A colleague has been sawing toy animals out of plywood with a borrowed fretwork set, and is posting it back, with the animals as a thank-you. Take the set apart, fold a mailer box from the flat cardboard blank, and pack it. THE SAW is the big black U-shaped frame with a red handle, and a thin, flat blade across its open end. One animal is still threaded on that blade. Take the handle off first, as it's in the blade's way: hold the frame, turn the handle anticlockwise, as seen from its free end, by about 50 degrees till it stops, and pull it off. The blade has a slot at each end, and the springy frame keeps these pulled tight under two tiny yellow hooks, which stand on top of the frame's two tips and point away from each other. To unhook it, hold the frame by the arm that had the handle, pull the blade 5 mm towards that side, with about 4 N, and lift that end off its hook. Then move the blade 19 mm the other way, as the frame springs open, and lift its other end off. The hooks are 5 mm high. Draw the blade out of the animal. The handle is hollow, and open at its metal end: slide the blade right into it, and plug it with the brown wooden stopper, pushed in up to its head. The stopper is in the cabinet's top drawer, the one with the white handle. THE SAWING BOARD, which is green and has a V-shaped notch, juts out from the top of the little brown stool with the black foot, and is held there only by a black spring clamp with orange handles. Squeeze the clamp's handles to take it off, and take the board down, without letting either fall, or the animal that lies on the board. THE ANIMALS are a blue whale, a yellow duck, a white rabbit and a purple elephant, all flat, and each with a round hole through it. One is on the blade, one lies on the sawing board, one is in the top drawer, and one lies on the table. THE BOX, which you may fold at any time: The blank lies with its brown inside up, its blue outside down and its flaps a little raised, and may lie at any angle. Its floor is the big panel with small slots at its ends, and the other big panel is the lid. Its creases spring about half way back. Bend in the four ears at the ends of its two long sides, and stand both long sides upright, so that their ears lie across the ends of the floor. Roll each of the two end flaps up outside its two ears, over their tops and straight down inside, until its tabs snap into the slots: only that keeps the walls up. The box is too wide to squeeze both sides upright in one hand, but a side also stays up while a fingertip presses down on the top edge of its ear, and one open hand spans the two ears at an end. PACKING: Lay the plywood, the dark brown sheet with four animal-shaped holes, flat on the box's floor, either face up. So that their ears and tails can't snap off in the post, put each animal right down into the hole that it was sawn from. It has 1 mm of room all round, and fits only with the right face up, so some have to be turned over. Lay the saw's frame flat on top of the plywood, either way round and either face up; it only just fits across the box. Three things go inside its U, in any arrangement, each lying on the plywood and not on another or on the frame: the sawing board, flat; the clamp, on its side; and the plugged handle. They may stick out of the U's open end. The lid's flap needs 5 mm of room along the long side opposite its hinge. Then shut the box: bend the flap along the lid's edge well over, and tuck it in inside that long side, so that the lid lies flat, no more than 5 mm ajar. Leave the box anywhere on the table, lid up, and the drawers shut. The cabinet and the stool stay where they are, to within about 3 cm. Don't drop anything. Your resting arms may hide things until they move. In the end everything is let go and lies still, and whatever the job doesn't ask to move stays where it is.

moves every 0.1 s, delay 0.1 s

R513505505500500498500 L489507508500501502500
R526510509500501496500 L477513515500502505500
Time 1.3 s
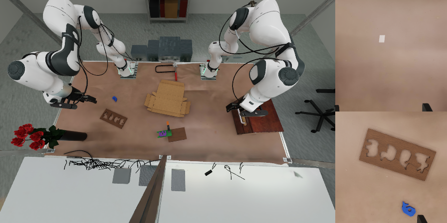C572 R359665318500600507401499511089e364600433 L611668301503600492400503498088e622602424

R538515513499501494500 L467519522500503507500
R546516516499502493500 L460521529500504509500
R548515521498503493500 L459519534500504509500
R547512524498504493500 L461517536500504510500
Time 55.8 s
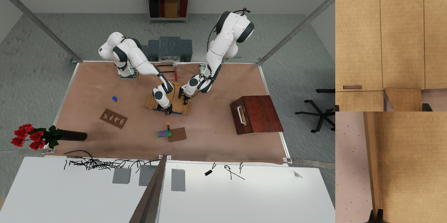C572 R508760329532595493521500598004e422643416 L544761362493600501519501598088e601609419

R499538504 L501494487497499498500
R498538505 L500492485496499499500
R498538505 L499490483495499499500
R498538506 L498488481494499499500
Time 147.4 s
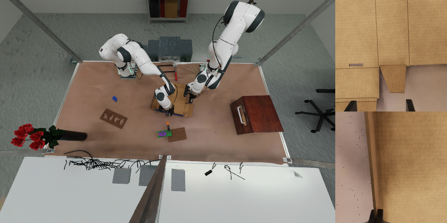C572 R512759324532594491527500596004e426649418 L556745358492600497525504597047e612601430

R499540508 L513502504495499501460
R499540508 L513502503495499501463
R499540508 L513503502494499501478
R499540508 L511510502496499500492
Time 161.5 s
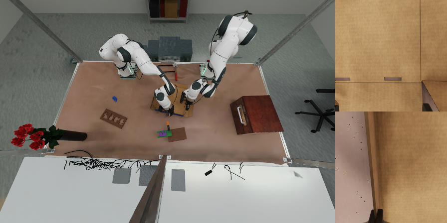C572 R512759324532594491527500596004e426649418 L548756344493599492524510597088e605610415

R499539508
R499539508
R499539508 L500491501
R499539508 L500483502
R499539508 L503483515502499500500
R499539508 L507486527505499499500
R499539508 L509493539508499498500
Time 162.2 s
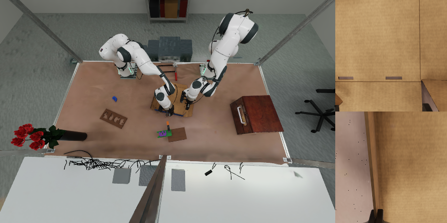C572 R512759324532594491527500596004e426649418 L548752344493599491524510596088e606609417

R499539508 L510498546509499498500
R499539508 L508505539508500499500
R499539508 L506511531507500500500
R499539508 L503517519505500501500
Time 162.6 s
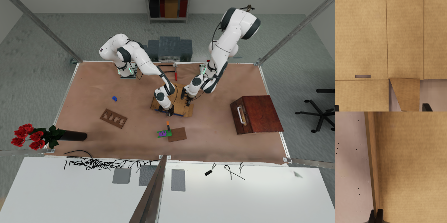C572 R512759324532594491527500596004e426649418 L550752356496600497524503597088e608606421

R499539508 L500522509504500501500
R499539508 L497523503503500502500
R499539508 L495526499502500502500
R499539508 L495524497
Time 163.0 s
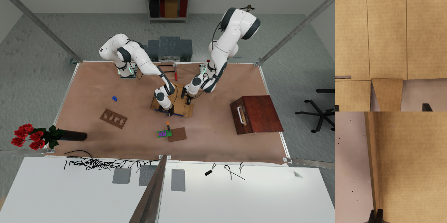C572 R512759324532594491527500596004e426649418 L552756360497600500524500597088e608606421

R499539508 L496522495
R499539508 L496516494
R499539508 L495511493
R499539508 L494508490
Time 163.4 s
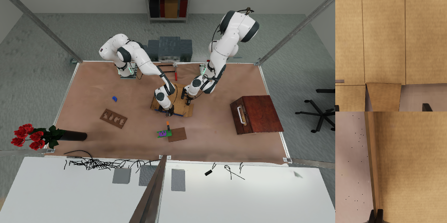C572 R512759324532594491527500596004e426649418 L552760361496600501523500597088e607608418

R499539508 L493507486
R499539508 L492506483498501501500
R499539508 L491507480
R499539508 L490507479
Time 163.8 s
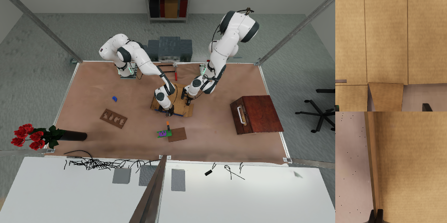C572 R512759324532594491527500596004e426649418 L552760360495600501523501597088e607608418

R499539508 L490508480
R499539508 L489508479499500501500
R499539508 L490508480
R499539508 L490507480498501500500
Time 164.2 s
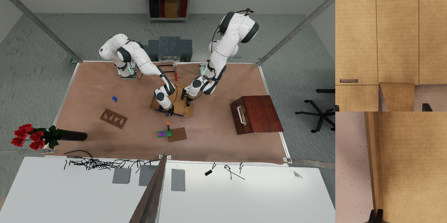C572 R512759324532594491527500596004e426649418 L551759357494600499523502597088e607608417

R499539508 L490506480
R499539508 L490504480497501500500
R499539508 L490503481497500501500
R499539508 L490502480496500501500
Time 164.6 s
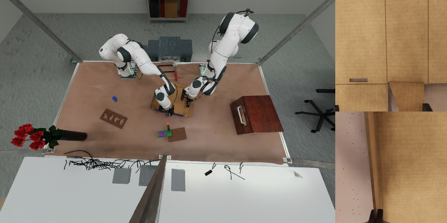C572 R512759324532594491527500596004e426649418 L551758354494600498524504597088e607609417

R499539508 L489501477496500501500
R499539508 L488499476496500501500
R499539508 L489500479497500501500
R499539508 L490502483
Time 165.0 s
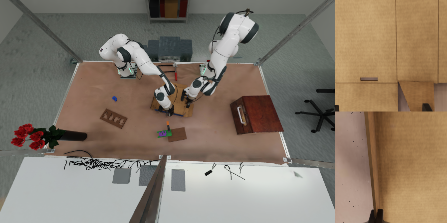C572 R512759324532594491527500596004e426649418 L549757350493600494524507597088e607609417

R499539508 L492505487
R499539508 L493506489
R499539508 L493507490
R499539508 L493507490
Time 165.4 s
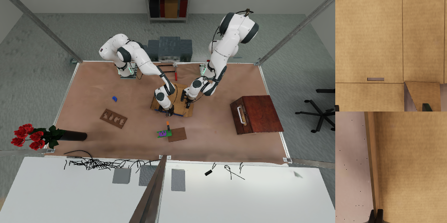C572 R512759324532594491527500596004e426649418 L549756349493600493523508597088e607609416

R499539508 L493507490
R499539508 L494507492
R499539508 L495507494
R499539508 L497505497
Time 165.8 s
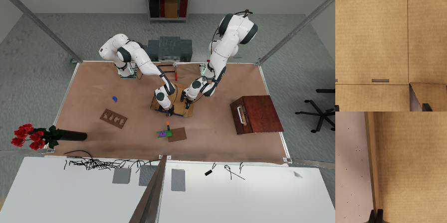C572 R512759324532594491527500596004e426649418 L548757348493599493524509597088e605610416

R499539508 L499502498
R499539508
R499539508 L501497501
R499539508 L501497501
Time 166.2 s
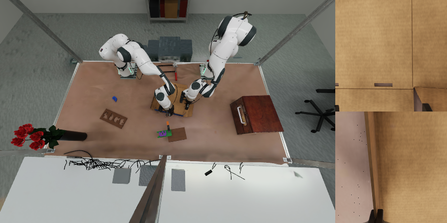C572 R512759324532594491527500596004e426649418 L547758347493600493524508597088e604611414

R499539508 L502497502
R499539508 L502497502
R499539509 L502497502
R499539508 L502497502
R499539508 L502497502
R499539508 L502497502
R499539508 L502498502
R499539508 L502498502
R499539509 L502499503
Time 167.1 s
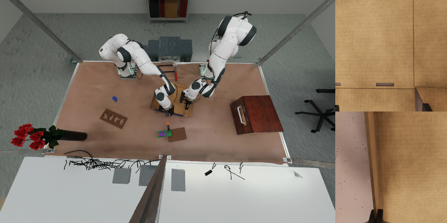C572 R512759324532594491527500596004e426649418 L547758346493599493524509597088e605611414

R499539508 L502500503
R499539508 L502500503
R499539509 L501500502
R499539509
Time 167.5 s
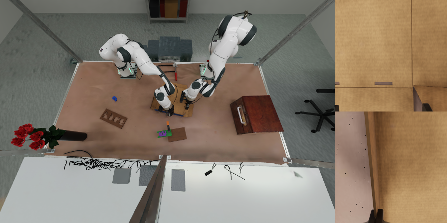C572 R512759324532594491527500596004e426649418 L547758347493599493524509597088e605611415

R499539508
R499539508
R499539509 L500491500
R499539508 L500482500
R499539509 L502479507502500499500
R499539509 L505479515503500499500
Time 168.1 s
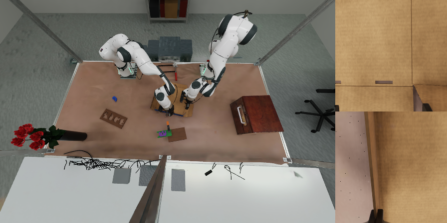C572 R512759324532594491527500596004e426649418 L548755347494600492524509597088e606609416

R499539509 L509486526506500499500
R499539509 L512493535508500500500
R499539509 L511503534508500500500
R499539509 L509509528507501501500
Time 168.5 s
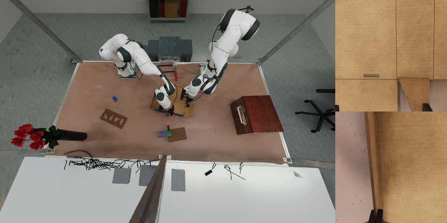C572 R512759324532594491527500596004e426649418 L551752354496600497523504597088e607606421

R499539509 L504515517505501501500
R499539509 L500520509504502502500
R499539509 L496520503503502503500
R499539509 L494522499502501503500
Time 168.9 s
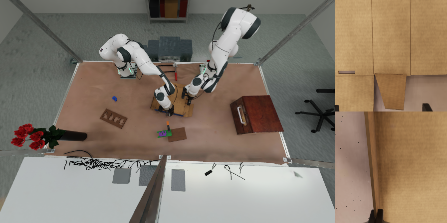C572 R512759324532594491527500596004e426649418 L553755359498600500523501597088e608606421

R499539509 L494521497501501503500
R499539509 L494519495501501503500
R499539509 L495515495
R499539509 L495511494
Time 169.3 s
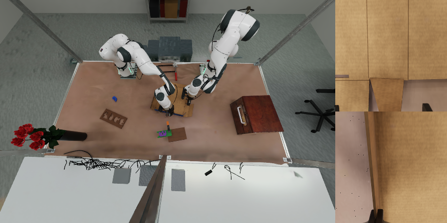C572 R512759324532594491527500596004e426649418 L553758360497600501522500597088e607607419

R499539509 L494508491
R499539509 L494507489
R499539509 L493506486499502502500
R499539509 L492506484
R499539509 L492506482499502502500
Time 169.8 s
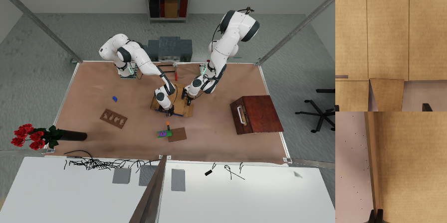C572 R512759324532594491527500596004e426649418 L553759360496600501522500598088e607607419

R499539509 L491506481498502502500
R499539509 L491507480498502502500
R499539509 L491507480498502501500
R499539509 L490508481498502501500
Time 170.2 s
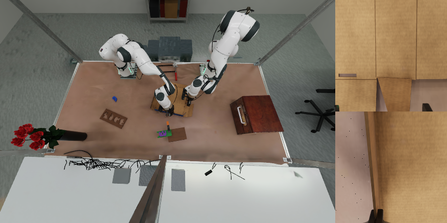C572 R512759324532594491527500596004e426649418 L553758357496600499522502597088e607608419

R499539509 L489508481498502501500
R499539509 L488508482
R499539509 L488508482498501502500
R499539509 L489508484
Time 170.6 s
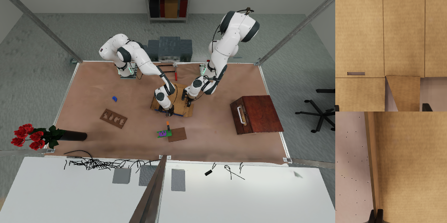C572 R512759324532594491527500596004e426649418 L552757354495600497523504597088e607608418

R499539509 L490509487
R499539509 L491509489
R499539509 L491509490
R499539509 L491509490
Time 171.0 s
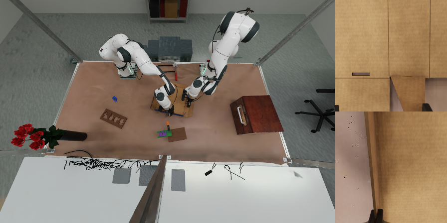C572 R512759324532594491527500596004e426649418 L552757353495600496523505597088e607608417

R499539509 L491509490
R499539509 L492509491
R499539509 L494507494
R499539509 L496504496
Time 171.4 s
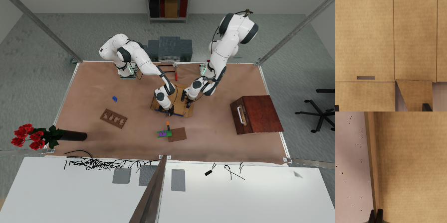C572 R512759324532594491527500596004e426649418 L550759351494600496523505597088e606610416

R499539509
R499539509 L501498500
R499539509 L502496501
R499539509 L502496502
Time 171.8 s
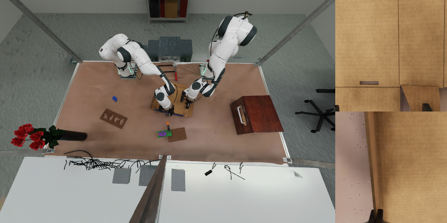C572 R512759324532594491527500596004e426649418 L549760350494600496523505597088e605611414

R499539509 L502496502
R499539509 L502496502
R499539509 L502496502
R499539509 L502496502
R499539509 L502497502
R499539509 L503498503
R499539509 L503499504
R499539509 L503500504
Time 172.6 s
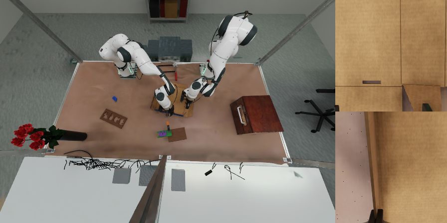C572 R512759324532594491527500596004e426649418 L549759350493600496523506597088e605611414

R499539509 L503500503
R499539509 L502500502
R499539509
R499539509
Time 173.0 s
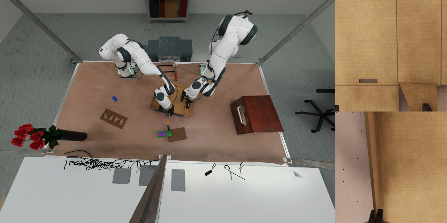C572 R512759324532594491527500596004e426649418 L550760351494600496524505597088e606610415

R499539509
R499539509
R499539509 L500489500
R499539509 L500477500
R499539509 L503471502500500500460
R499539509 L504469504500500501460
R499539509 L509477509500499502460
